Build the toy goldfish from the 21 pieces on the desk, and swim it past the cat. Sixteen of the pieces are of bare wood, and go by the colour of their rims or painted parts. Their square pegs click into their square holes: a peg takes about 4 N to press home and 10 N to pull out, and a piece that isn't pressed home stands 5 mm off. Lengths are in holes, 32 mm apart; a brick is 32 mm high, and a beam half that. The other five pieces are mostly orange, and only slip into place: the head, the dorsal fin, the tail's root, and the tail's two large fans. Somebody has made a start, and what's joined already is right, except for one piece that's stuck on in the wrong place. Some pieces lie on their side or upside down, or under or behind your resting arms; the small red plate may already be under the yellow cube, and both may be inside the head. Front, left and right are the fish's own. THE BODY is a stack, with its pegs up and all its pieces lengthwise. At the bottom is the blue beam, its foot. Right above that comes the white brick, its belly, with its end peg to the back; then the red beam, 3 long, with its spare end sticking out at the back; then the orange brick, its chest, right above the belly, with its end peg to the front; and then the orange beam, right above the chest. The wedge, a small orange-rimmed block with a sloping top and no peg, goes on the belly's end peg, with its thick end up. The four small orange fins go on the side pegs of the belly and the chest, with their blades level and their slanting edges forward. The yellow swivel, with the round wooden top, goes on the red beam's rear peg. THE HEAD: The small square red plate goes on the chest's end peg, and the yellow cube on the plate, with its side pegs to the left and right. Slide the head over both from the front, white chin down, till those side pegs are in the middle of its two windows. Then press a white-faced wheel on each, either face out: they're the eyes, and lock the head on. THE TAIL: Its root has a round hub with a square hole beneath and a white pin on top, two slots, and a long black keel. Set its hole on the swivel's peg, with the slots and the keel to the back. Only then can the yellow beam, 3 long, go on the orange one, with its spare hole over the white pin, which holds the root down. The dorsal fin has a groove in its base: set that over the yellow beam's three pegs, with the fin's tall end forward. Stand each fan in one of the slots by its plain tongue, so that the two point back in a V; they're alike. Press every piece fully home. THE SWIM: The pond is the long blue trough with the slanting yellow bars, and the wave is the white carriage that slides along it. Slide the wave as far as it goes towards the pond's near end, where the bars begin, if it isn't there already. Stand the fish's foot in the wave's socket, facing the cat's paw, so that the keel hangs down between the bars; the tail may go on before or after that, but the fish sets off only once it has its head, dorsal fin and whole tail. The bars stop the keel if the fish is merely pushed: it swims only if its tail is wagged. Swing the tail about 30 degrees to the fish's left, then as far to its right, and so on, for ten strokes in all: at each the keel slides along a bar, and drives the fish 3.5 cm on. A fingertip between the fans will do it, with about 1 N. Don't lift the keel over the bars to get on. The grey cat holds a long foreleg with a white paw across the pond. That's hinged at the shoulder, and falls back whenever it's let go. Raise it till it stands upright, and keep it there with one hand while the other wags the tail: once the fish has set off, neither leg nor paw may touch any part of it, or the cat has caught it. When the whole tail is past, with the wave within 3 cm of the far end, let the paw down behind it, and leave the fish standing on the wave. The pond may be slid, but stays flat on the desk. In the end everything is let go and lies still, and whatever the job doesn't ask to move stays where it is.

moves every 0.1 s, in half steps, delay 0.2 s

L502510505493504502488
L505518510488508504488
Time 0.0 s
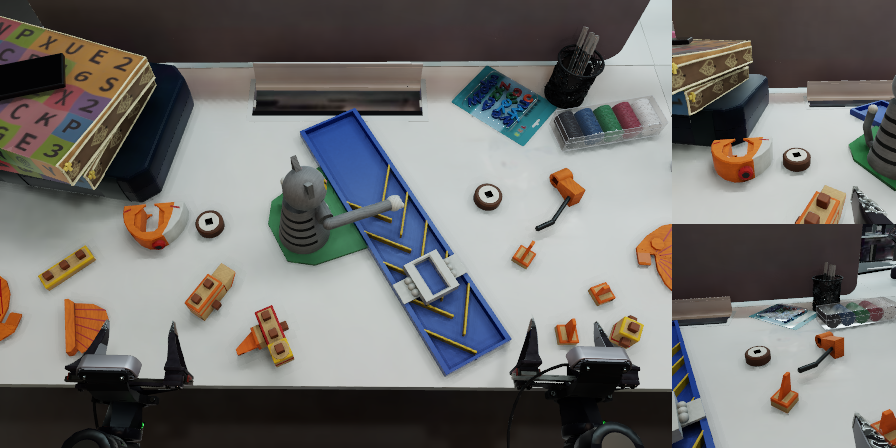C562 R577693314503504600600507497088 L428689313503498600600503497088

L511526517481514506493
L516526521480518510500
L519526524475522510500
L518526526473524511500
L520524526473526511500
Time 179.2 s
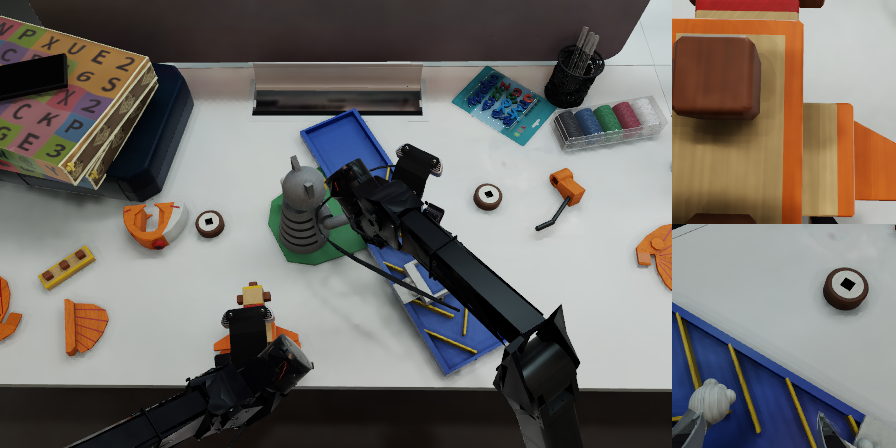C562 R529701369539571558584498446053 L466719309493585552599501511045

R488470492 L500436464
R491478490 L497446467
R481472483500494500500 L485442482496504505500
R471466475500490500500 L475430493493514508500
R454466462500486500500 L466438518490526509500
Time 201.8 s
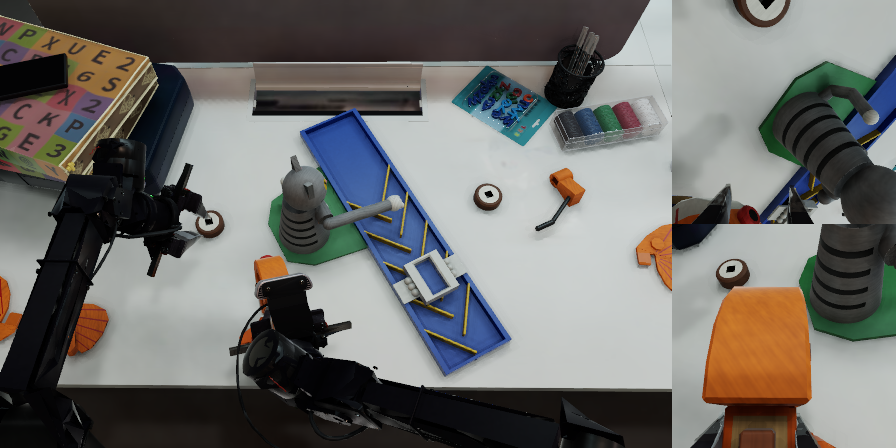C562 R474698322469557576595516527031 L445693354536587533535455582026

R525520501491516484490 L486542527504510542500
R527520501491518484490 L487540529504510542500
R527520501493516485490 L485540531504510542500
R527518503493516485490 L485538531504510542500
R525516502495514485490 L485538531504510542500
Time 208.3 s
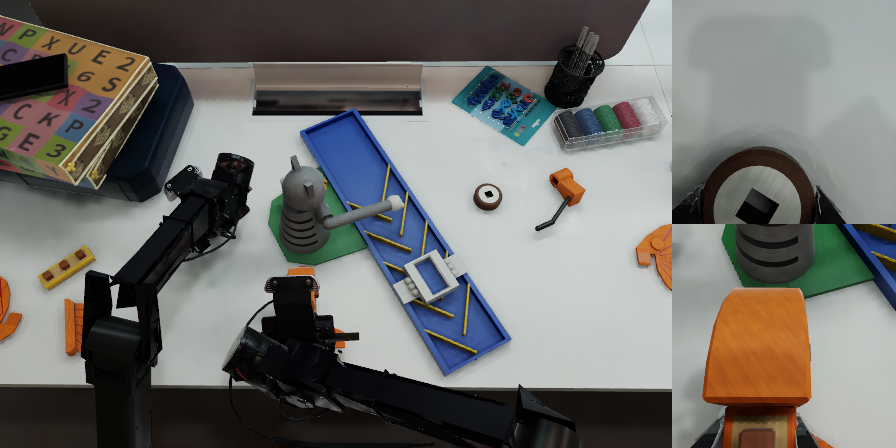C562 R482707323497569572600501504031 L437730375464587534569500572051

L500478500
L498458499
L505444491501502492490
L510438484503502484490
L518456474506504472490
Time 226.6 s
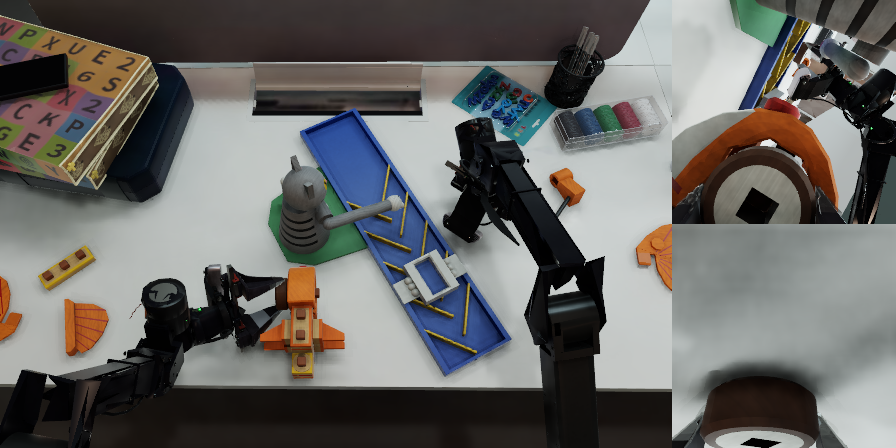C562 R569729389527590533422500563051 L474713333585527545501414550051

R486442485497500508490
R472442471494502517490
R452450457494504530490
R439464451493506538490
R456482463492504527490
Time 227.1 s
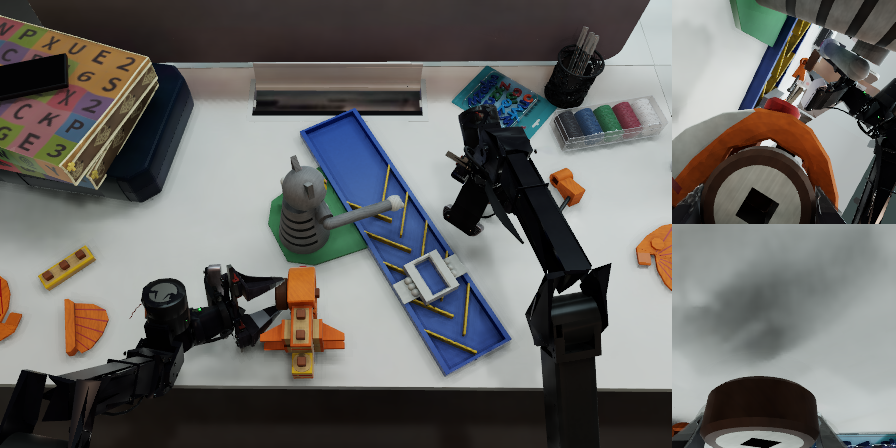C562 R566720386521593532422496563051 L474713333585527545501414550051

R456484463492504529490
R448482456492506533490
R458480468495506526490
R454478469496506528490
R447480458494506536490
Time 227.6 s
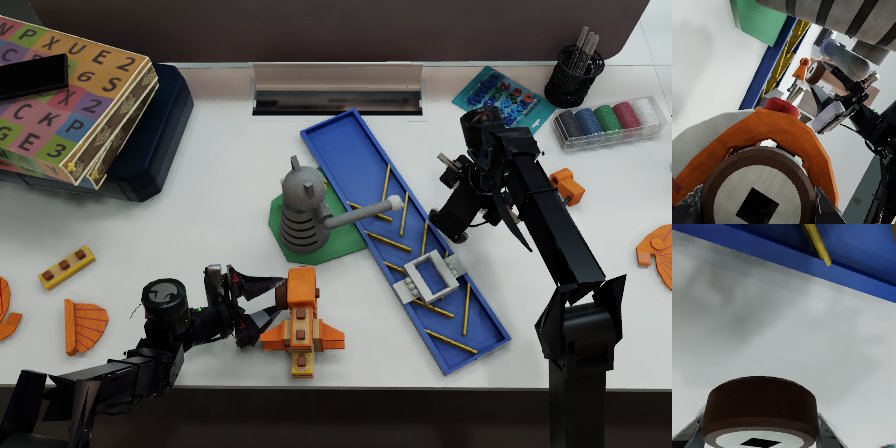C562 R555716378499596526427481566051 L474713333585527545501414550051

R456480469496504528490
R451478470496504530490
R444480461492506535490
R456482469494506528490
R451480470496506530490
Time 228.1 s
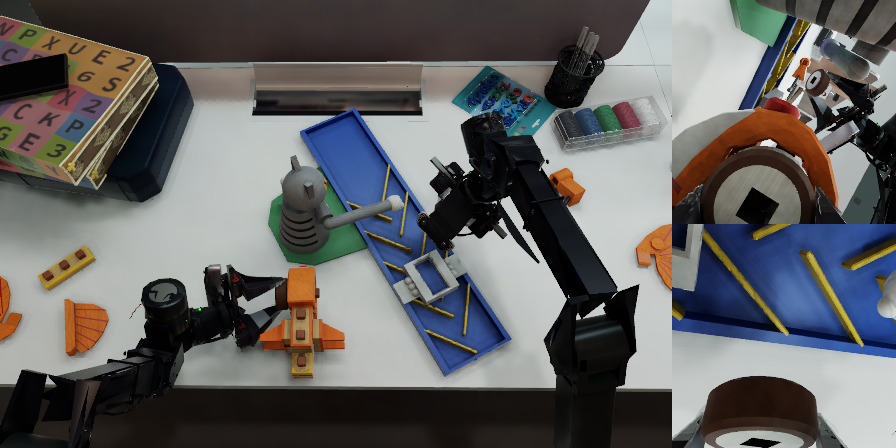C562 R545713370479595522435469570051 L474713333585527545501414550051

R444484461494506536490
R430484454493506544490
R425484454492508546490
R426490457492508546490
R426492457491508548490
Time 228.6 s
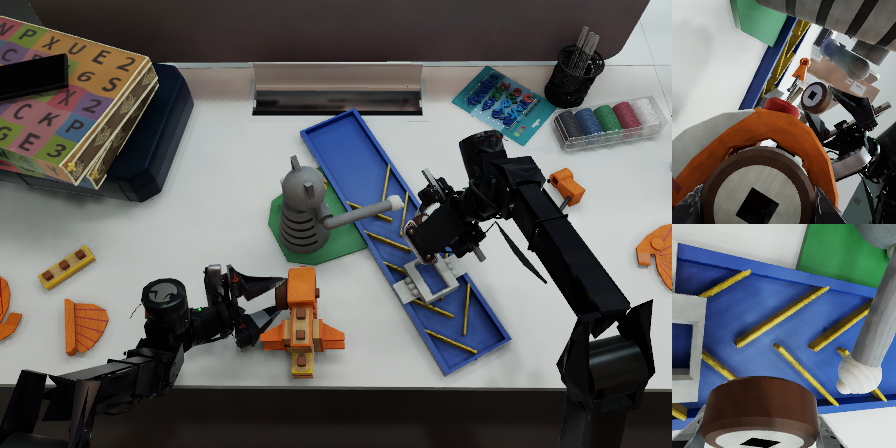C562 R535711362459589519446459574051 L474713333585527545501414550051

R426496457491508548490
R426496457491506548490
R429494455491506548490
R430492454491504548490
R453488472497504533490
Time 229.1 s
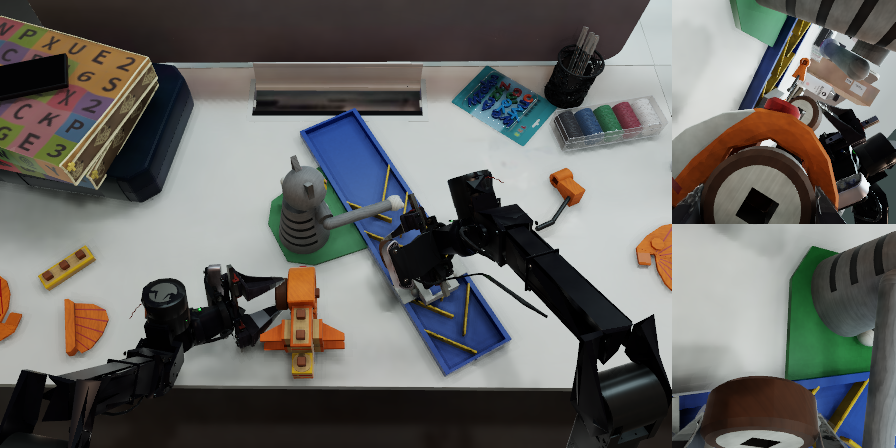C562 R518713349430570516468450581051 L474713333585527545501414550051

R455488471495502532490
R452490462494502536490
R457490466494500530490
R463484474496500528490
R466486475497502527490
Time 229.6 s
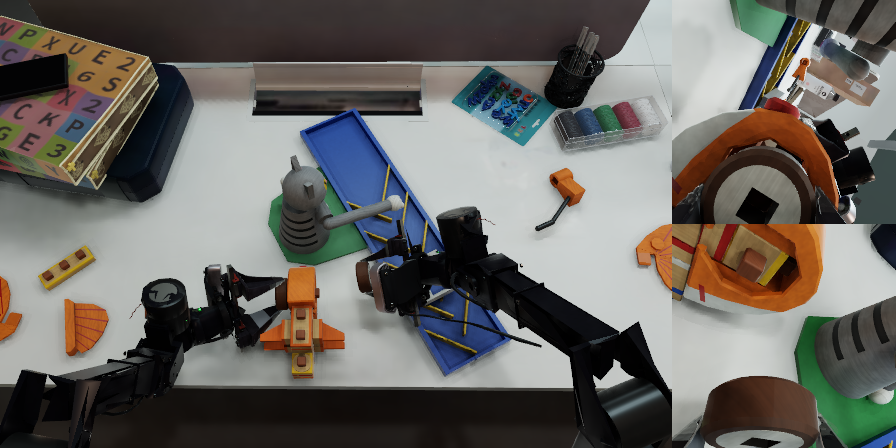C562 R507715340416551515484448584051 L474713333585527545501414550051

R465490473495500526490
R476488483496500518490
R480490491498500512490
R478494490497500509490
R478496490497498508490
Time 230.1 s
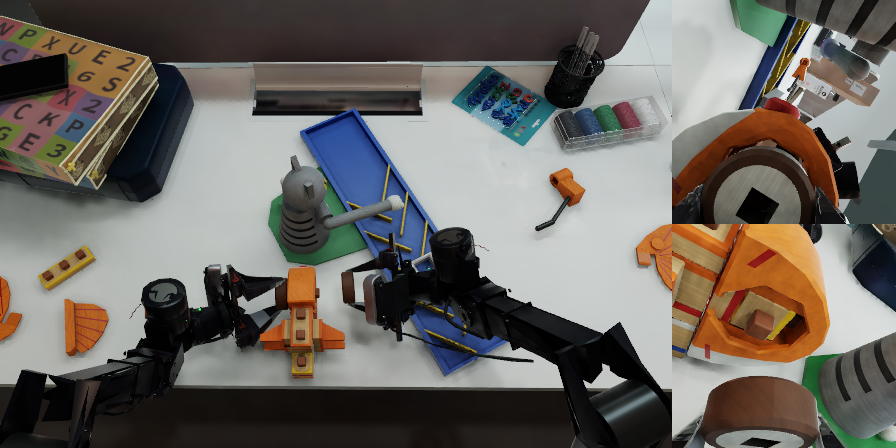C562 R501714336409538516493448585051 L474713333585527545501414550051

R481498493498500506490
R483498494
R482498491498500506490
R483500494498500506490
R489500496
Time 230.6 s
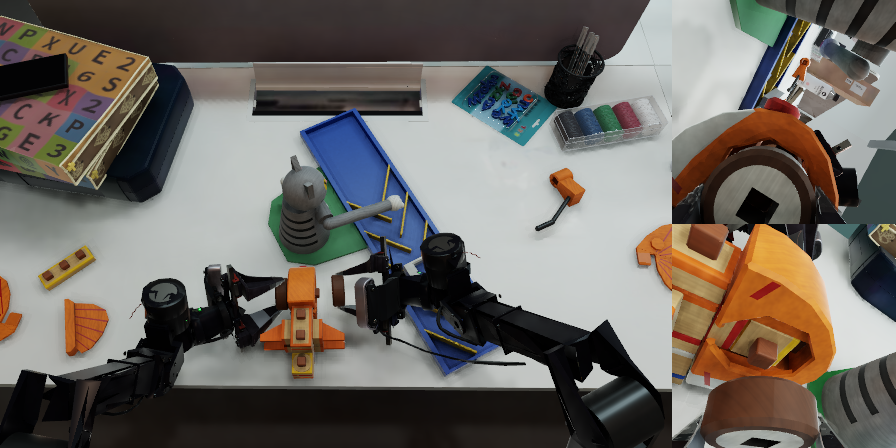C562 R497714334408535515495449586051 L474713333585527545501414550051

R494498498
hold
hold
hold
hold
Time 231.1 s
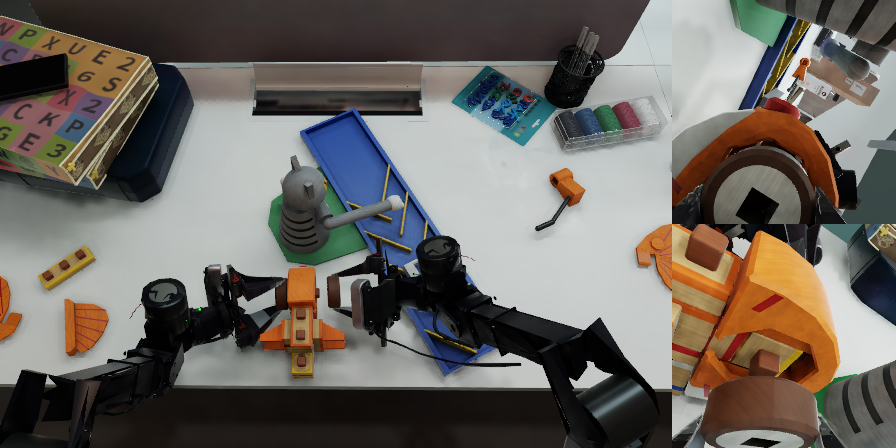C562 R495714334407534515496449586051 L474713333585527545501414550051

hold
hold
R497500497500504500490
R491498497501506498490
R488494498501508496490
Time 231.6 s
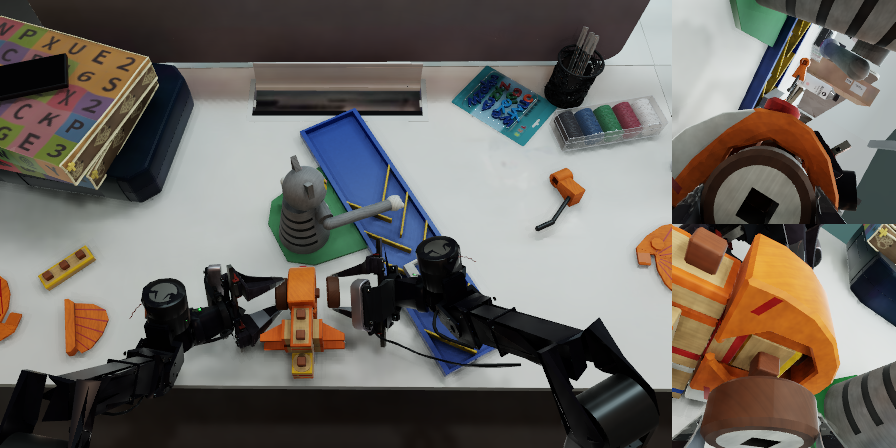C562 R495714333407533516496449586051 L474713333585527545501414550051

R489490500503510497490
R496494501501508498490
R499496502
R501494503
R501494503
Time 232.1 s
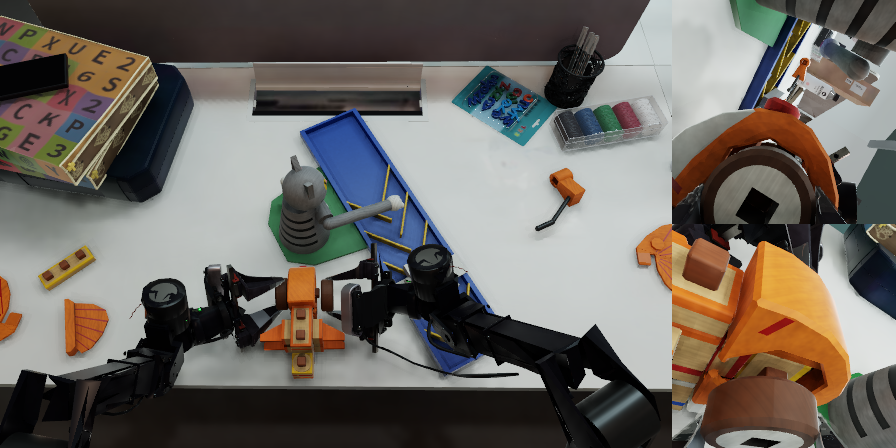C562 R493714332409536520499449586051 L474713333585527545501414550051

R501494503
R501496503
hold
hold
hold
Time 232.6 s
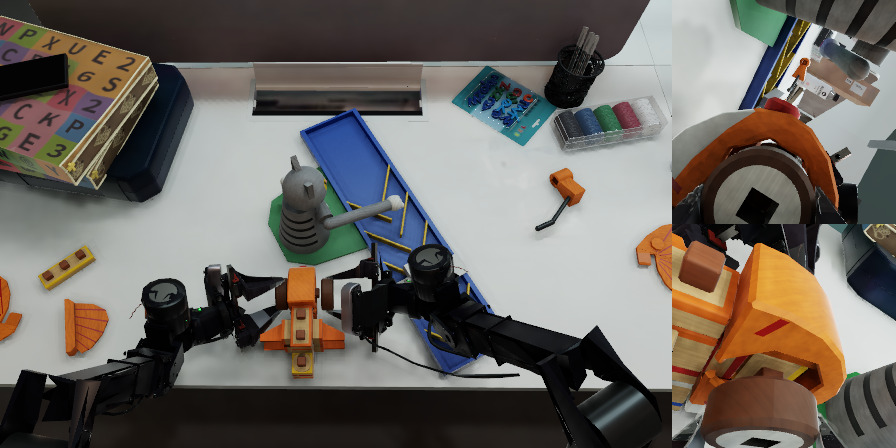C562 R493713333409536521500449586051 L474713333585527545501414550051

R499498502
R499498504503502499490
R497498503
R493498502
R493498502
R495498502
R496500499
R497500497
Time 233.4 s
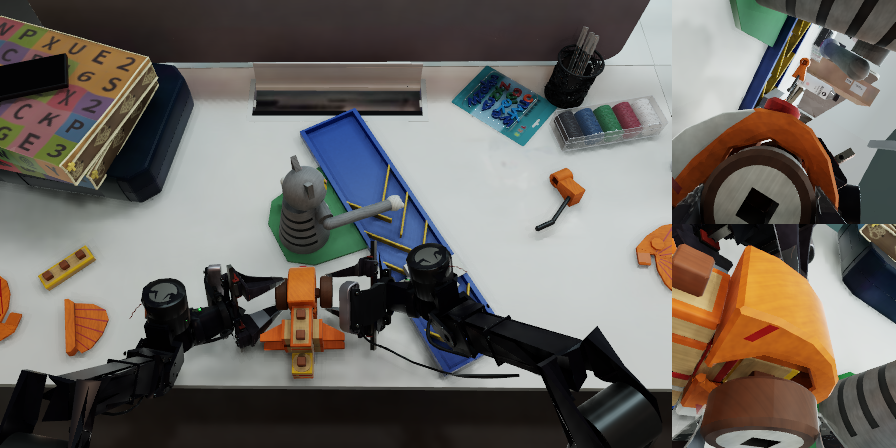C562 R492713334409536522501448585051 L474713333585527545501414550051

R498504495
R498506493
R498506495
R496506499
R496502501
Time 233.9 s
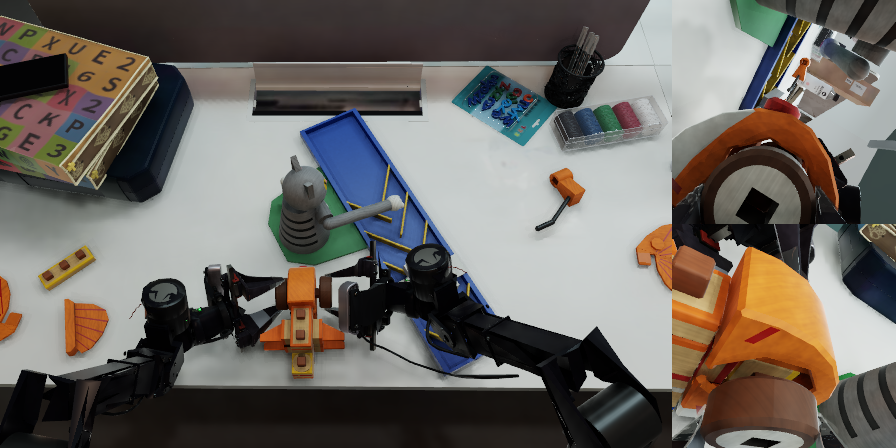C562 R492713333409536522501448585051 L474713333585527545501414550051

R496500499
R494502498
R492502499
R492502499
R494504498
R495504496
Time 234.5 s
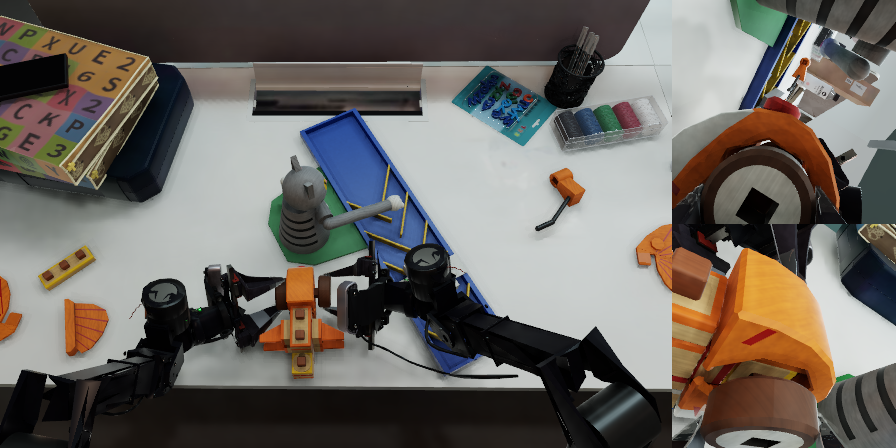C562 R492712334409536523501448585051 L474713333585527545501414550052

R495504496
R495504496
R496504494
R496502494
R496502494
R498502495
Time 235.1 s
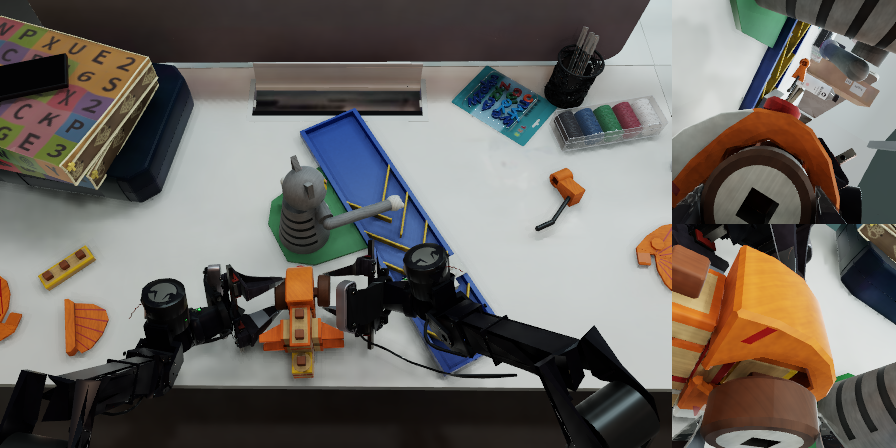C562 R491713334410536523501448585051 L474713333585527546501414550052

R498500495
R498500495
R497500497
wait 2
R503498503
R503498503
R503498503
R503498503
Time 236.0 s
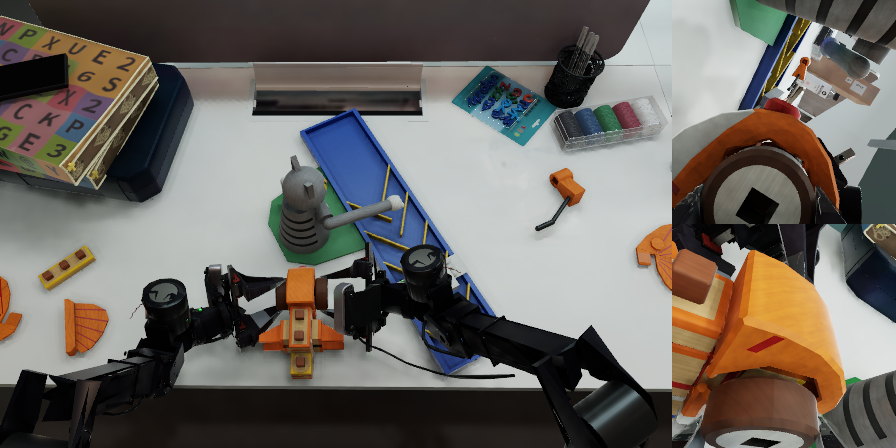C562 R490713333409536522500449586051 L475713333585527545501414550052

R503498503
R503498503
R496496501502498501490 L503500497500502500490
R489492496 L509498493501506498490
R482488491503494503490 L517496489501508498490
R478486490502494505490 L522494487501510496490
R474484489504492506490 L525494483501512496490
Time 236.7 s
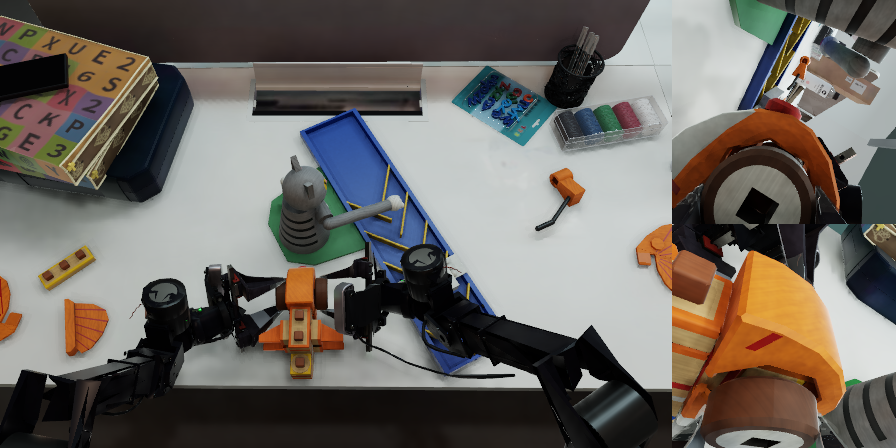C562 R490713333409536521500449586051 L475712333585527545501414550052

R473482486504492506490 L525492483501512496490
R477484487504490508490 L522494485500512494490
R481484489504488512490 L520496486499514491490
R481482487504492512490 L519494483499510491490
R480480484503496510490 L519492481500508494490
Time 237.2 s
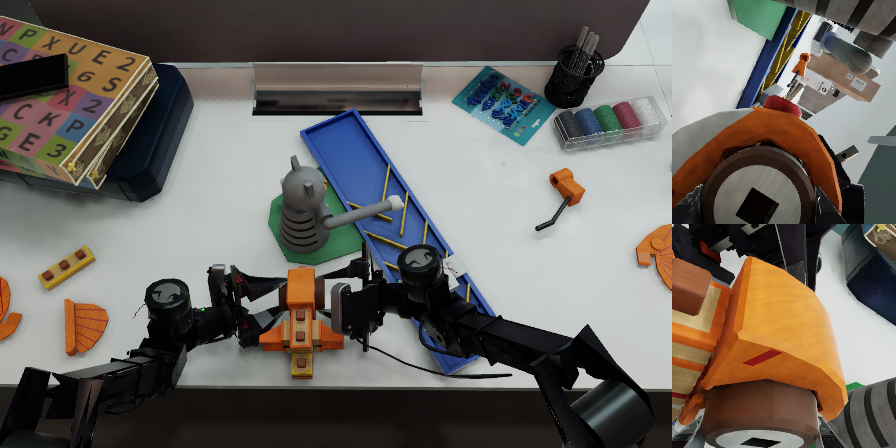C562 R489713333409535521500448586051 L476712333586526544501413550051

R479480486504496501490 L519490481500508500490
R479480486504494495490 L521490484500508506490
R481480487503490497490 L519492483501514504490
R483482488504486499490 L518494485502518501490
R482484485504488506490 L519496481502516494490
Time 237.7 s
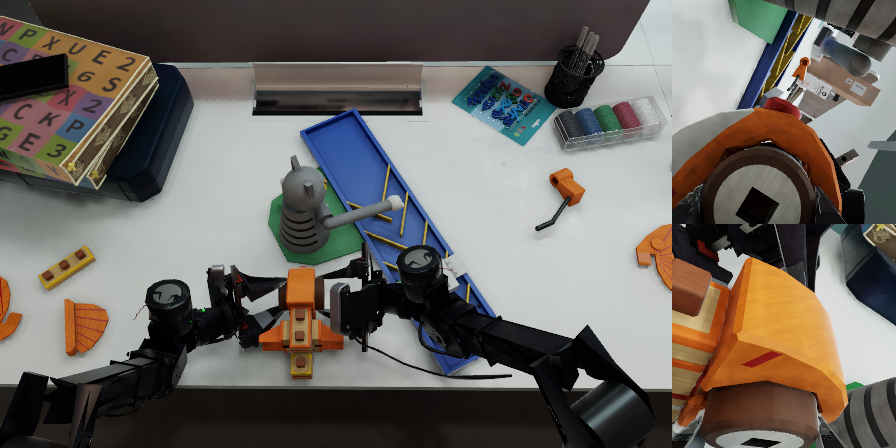C562 R489713333409536522500449586051 L476712333585527546501414550051

R483486483505490510490 L521496478501514490490
R488490487503494510490 L515498482501510492490
R491492490500496506490 L508498488499506496490
R494494494 L505500491499504497490
R497498497497498501490 L502502494498502499490
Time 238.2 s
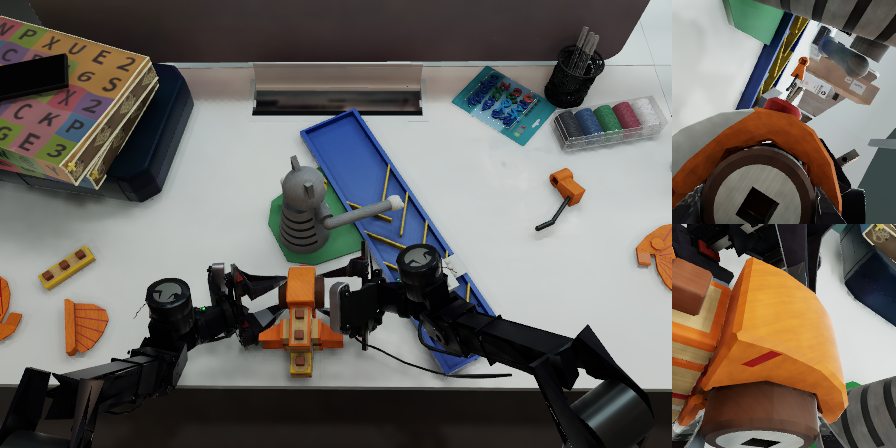C562 R489713333409536522500448585051 L476712334585527546501413549051

R503502499 L499504497498500499490
R503502499498500499490 L498504499
R504504501496502499490 L496504501497498501490
R508508503 L493506502
R508506503 L493506502
R506506502 L494504504
R505506504 L494504504
R505506504 L494504504
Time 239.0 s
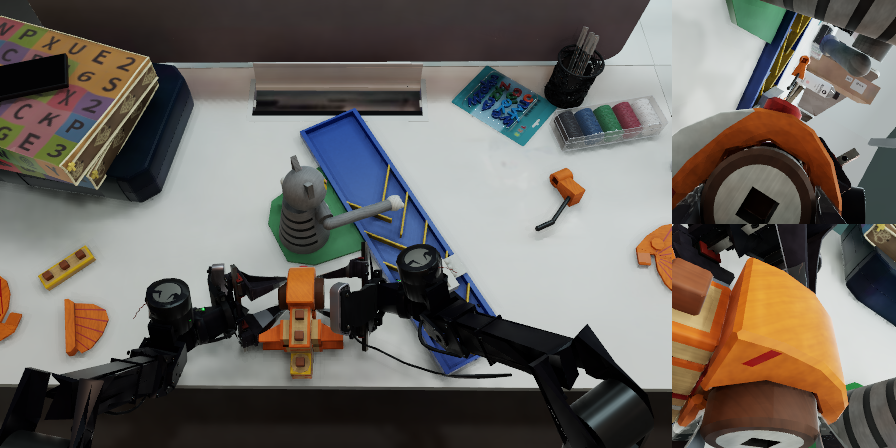C562 R489713333409536521500448585051 L476712333585527545501413550052

R505506504 L494504504
R505506504 L494504504
R506504502 L494504504
R506504502 L494504504
R505504504 L494504504
R505504504 L496502505
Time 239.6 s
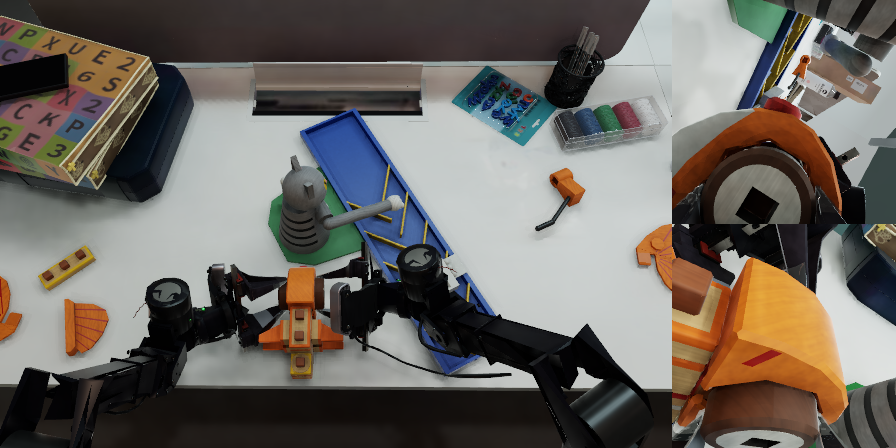C562 R489713333409536521499448586051 L476712333585527545501413550052

R505504504 L497502503
R505504504 L497502503
R505504504 L496502505
R505504504 L496502505
R503504503 L496502505
R503502503 L496502505
R503502503 L496502505
R503502503 L496502505
R503502503 L496502505
R503502503501504498515 L497502503
R503502503501504498515 L496500505
R503502503501504498513 L497500503
R490494492 L503500497
